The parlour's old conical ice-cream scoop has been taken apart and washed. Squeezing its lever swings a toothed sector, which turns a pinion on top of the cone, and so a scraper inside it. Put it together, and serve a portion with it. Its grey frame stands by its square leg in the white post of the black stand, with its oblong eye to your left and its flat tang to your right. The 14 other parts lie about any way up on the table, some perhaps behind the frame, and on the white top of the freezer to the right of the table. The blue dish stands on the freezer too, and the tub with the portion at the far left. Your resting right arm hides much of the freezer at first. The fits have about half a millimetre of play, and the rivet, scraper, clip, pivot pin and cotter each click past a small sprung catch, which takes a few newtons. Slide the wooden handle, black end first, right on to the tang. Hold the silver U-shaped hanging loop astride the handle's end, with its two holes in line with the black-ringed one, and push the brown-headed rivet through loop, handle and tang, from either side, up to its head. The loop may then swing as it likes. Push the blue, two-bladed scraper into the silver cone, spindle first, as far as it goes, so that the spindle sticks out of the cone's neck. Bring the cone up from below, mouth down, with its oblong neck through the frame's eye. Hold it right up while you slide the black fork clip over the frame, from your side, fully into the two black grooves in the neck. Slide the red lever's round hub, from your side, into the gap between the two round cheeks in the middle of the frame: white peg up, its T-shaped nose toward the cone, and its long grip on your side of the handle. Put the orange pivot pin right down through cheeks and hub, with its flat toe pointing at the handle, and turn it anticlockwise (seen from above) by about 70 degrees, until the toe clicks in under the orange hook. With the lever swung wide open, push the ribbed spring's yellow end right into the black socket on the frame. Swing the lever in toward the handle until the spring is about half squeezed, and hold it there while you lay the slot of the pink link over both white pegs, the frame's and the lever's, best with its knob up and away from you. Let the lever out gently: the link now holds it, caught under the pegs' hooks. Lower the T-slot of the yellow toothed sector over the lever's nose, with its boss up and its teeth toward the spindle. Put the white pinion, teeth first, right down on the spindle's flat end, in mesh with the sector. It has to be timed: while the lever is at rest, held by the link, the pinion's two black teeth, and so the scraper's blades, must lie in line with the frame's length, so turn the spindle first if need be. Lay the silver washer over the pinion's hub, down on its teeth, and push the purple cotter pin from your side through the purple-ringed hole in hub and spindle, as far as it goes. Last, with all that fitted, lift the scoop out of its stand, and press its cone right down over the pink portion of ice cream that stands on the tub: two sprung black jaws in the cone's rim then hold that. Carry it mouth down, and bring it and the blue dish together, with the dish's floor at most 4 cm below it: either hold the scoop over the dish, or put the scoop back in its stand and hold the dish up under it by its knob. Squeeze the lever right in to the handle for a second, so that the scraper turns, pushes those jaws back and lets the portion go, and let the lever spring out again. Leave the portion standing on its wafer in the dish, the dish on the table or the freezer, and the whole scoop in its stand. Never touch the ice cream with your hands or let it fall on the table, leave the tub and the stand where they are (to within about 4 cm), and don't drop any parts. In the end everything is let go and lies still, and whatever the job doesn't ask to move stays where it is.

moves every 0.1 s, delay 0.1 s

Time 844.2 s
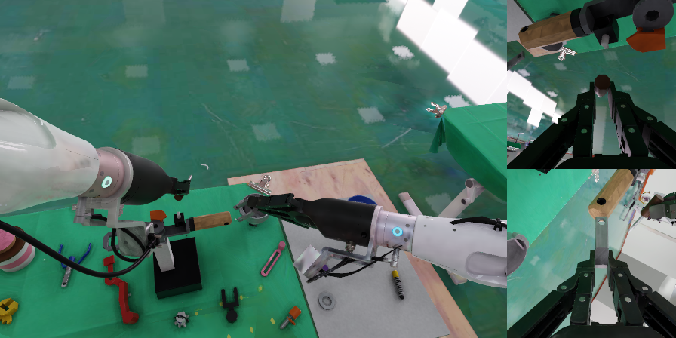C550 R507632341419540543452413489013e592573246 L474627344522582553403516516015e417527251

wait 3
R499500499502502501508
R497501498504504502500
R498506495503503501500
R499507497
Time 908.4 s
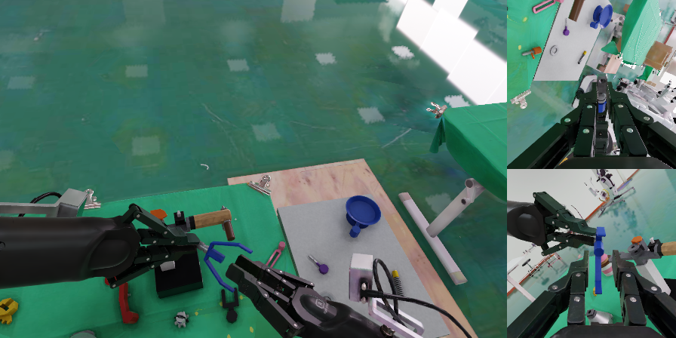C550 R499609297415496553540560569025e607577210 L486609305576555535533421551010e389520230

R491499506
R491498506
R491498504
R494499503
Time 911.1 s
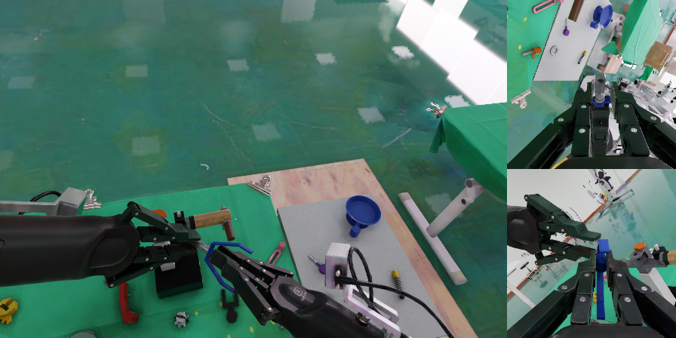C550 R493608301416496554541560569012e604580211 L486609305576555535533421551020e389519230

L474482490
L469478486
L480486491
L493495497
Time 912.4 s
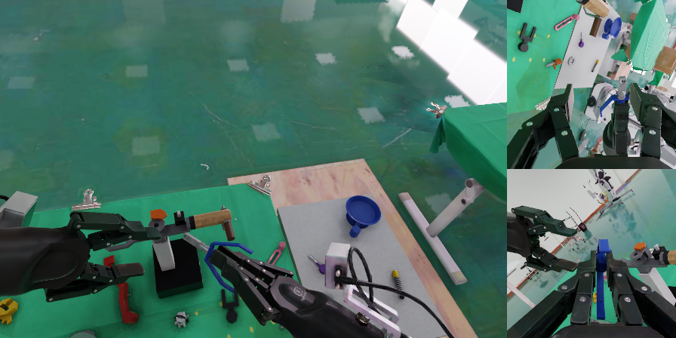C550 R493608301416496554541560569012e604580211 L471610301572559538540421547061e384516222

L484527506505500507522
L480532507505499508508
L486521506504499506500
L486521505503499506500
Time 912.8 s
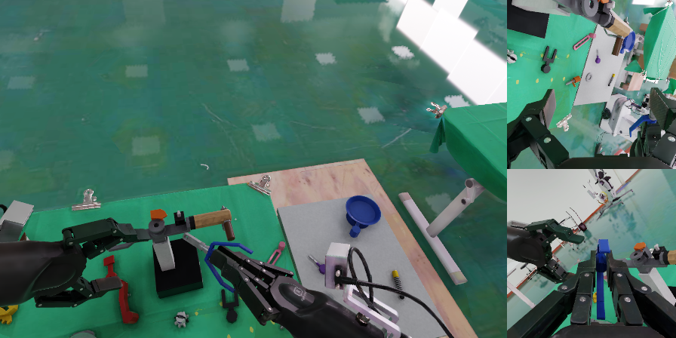C550 R493608301416496554541560569012e604580211 L463621303565563542548423542096e383521221

L484526506505499507500
L481532507505499508500
L487522505503499505500
L486521507504499506500
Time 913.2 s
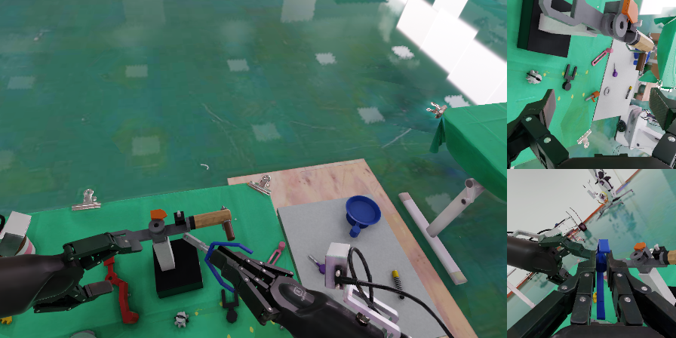C550 R493608301416496554541560569012e604580211 L458631305559566546554425538096e382525220

L482526508506498508500
L479532506505498509500
L486522504503499506500
L485520506504498506500
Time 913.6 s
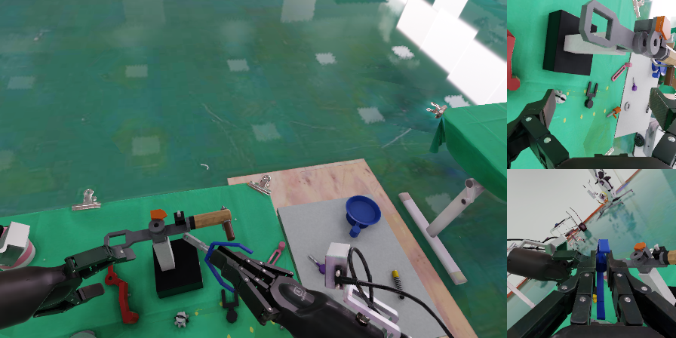C550 R493608301416496554541560569012e604580211 L451642307550569552562429534096e382533219

L482525508506498508500
L479532505506498509500
L485522504504498506500
L482521504504497507500
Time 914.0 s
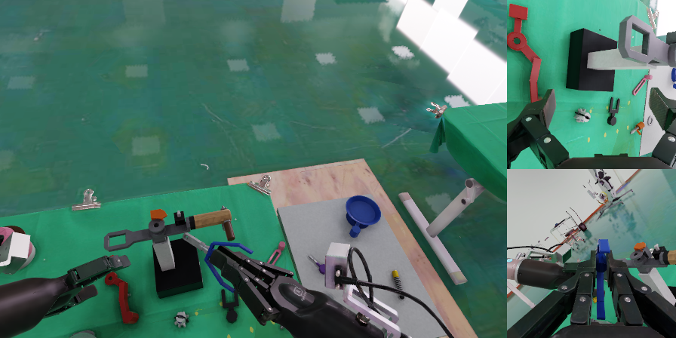C550 R493608301416496554541560569012e604580211 L445651309543570557568433530096e382541216

L477523506507497509500
L476530503507497510500
L483519502504497506500
L482517501505497508500
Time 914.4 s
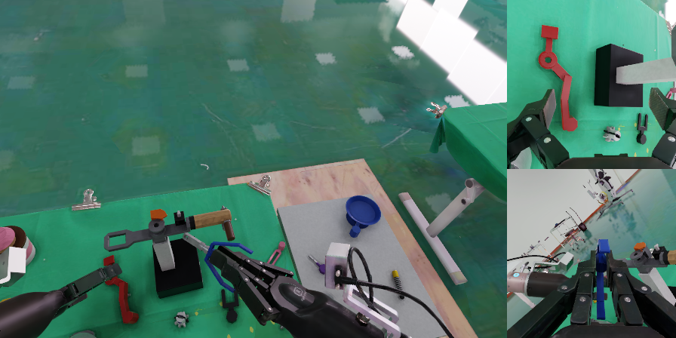C550 R493608301416496554541560569012e604580211 L437662310532569564575440527096e383554209

L478520500508497512500
L481523495506497510500
L482518493508496511500
L477517491511495515500
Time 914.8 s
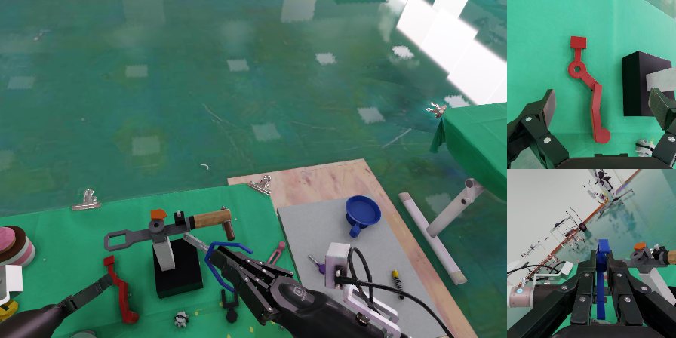C550 R493608301416496554541560569012e604580211 L429669310520566572582449525096e386566200

L482518479510495516500
L486511477510496516500
L490502472510496516500
L495499466509496517500
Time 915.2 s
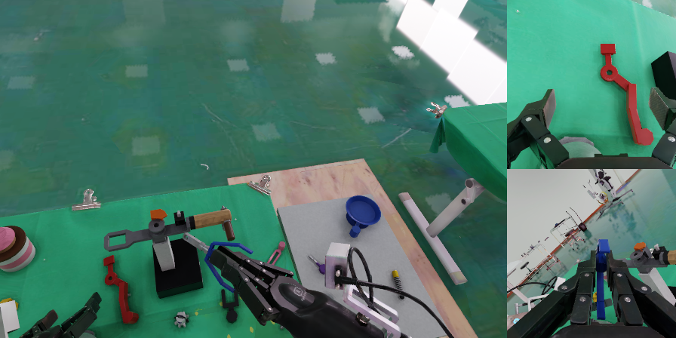C550 R493608301416496554541560569012e604580211 L422675304503559581590462524096e395580186

L499497477506497511500
L504498478504499509500
L503497472504500511500
L510502462503501512500
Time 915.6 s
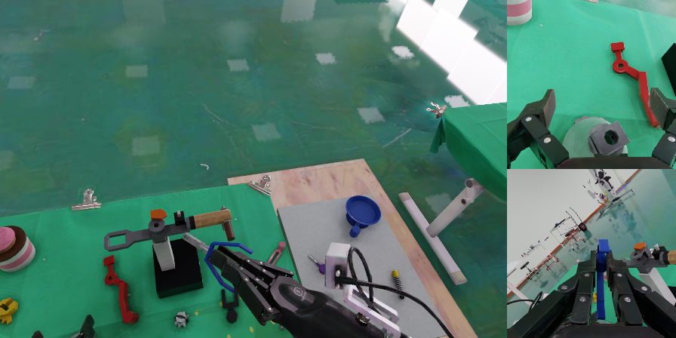C550 R493608301416496554541560569012e604580211 L421673292489549587595479524096e404587174

L508505466503504511500
L507508472502506509500
L503508477501505509500
L504506482501504507500
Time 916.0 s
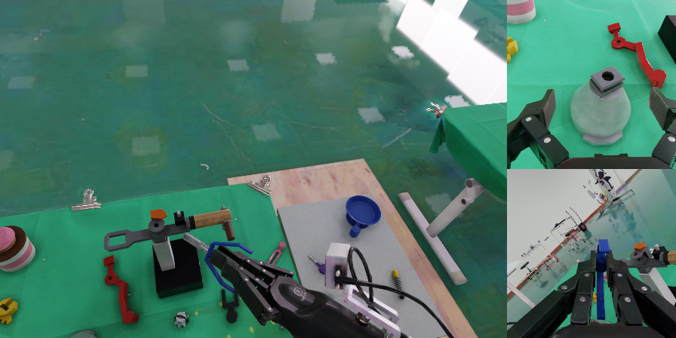C550 R493608301416496554541560569012e604580211 L424676279488544589598492517096e410590167

L504505486501503504500
L501507494500503503500
L500509500500502502500
L500508503500502502500
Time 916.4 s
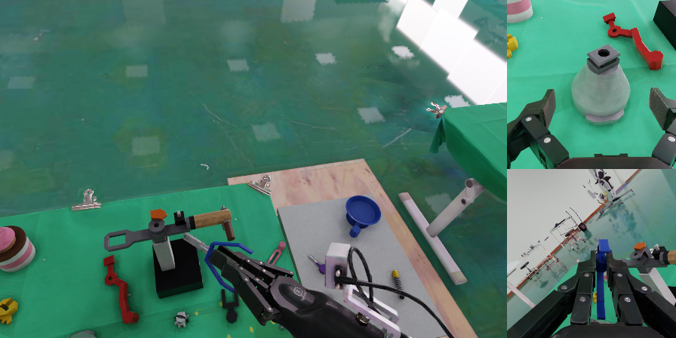C550 R493608301416496554541560569012e604580211 L425678274489543590599498513096e412590166

L502507503
L500507503500501501500
L501507503500502502500
L501507502
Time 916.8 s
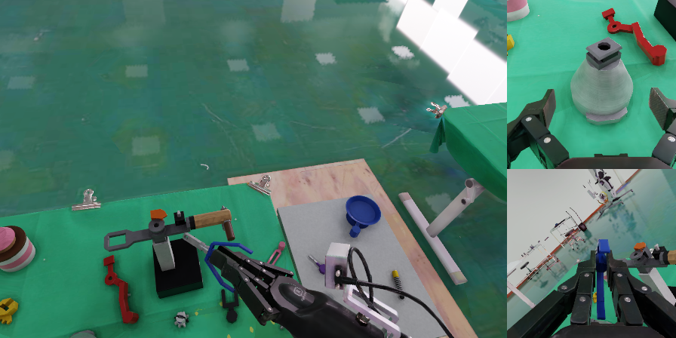C550 R493608301416496554541560569012e604580211 L425681275490543590599500511096e414592168

L501504501e506503499
hold
hold
hold
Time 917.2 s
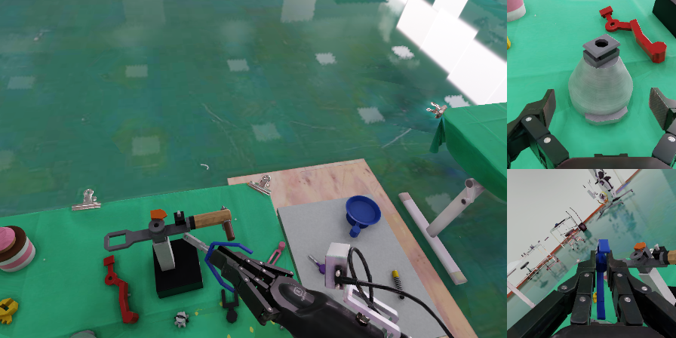C550 R493608301416496554541560569012e604580211 L426683276491542590600501509096e415593169

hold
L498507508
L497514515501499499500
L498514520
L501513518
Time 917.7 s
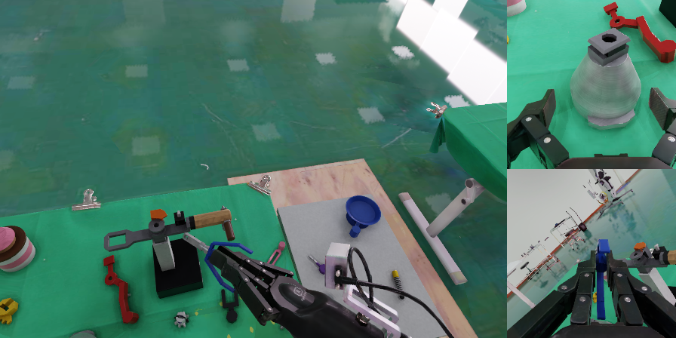C550 R493608301416496554541560569012e604580211 L424687279490542590599499511096e418595172

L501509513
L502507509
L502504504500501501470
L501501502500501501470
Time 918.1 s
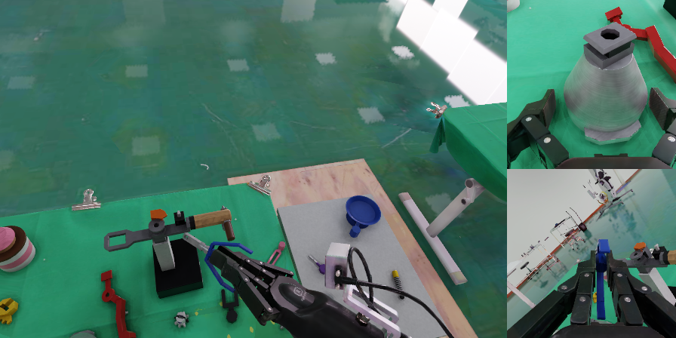C550 R493608301416496554541560569012e604580211 L424690284490542590599500511092e423597177

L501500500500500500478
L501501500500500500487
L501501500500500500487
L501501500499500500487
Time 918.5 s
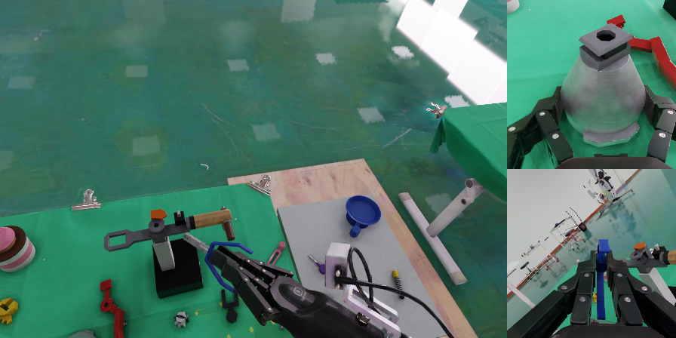C550 R493608301416496554541560569012e604580211 L424690284490541591599500511080e423597178

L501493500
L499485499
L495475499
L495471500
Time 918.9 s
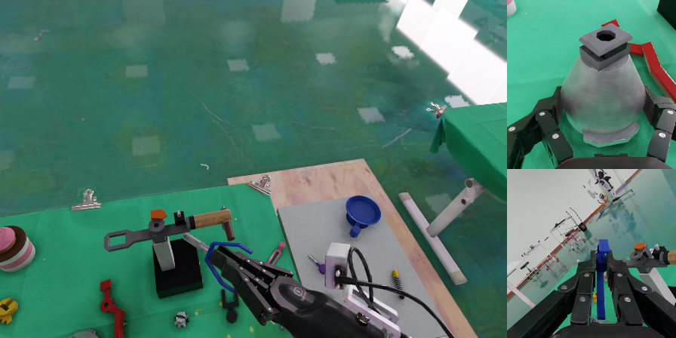C550 R493608301416496554541560569012e604580211 L426688284491542590600501510080e420596176

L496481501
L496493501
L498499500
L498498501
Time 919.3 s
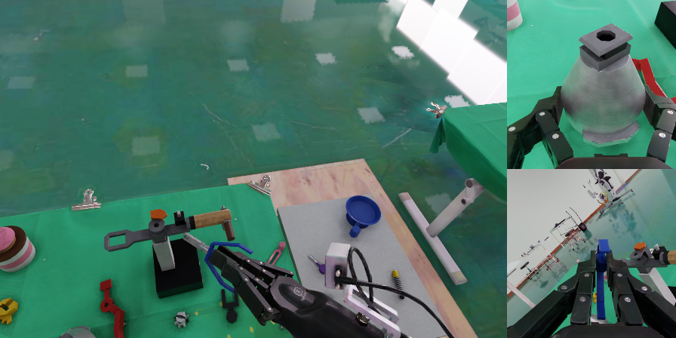C550 R493608301416496554541560569012e604580211 L425681284491543590599500510080e413593172

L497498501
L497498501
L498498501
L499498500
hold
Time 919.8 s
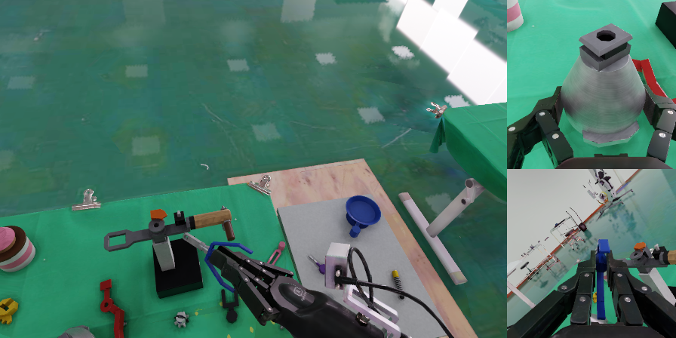C550 R493608301416496554541560569012e604580211 L425680284491542590599500510080e413592172

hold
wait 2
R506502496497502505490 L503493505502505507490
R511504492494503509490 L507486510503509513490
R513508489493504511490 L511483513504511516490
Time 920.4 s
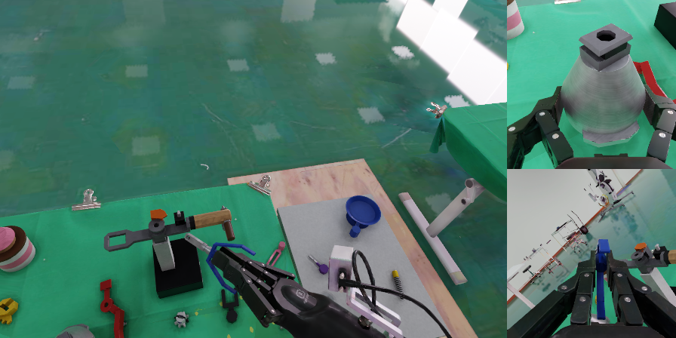C550 R494608300417494555539563567012e603581210 L425679285491540591600507506080e413592172

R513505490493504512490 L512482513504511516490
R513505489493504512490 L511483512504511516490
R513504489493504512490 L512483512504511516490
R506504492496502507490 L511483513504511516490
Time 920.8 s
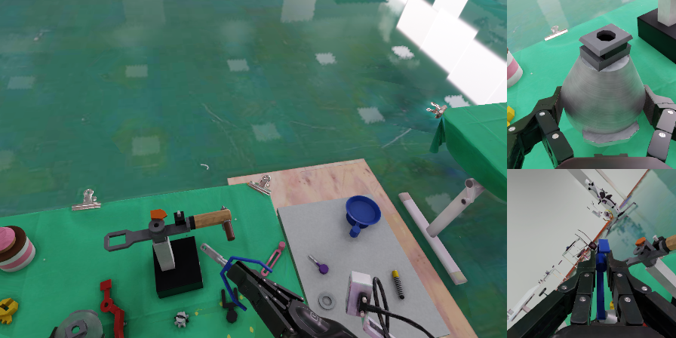C550 R500611296421486560531575558012e598585205 L429671290497534594595530492080e412592174

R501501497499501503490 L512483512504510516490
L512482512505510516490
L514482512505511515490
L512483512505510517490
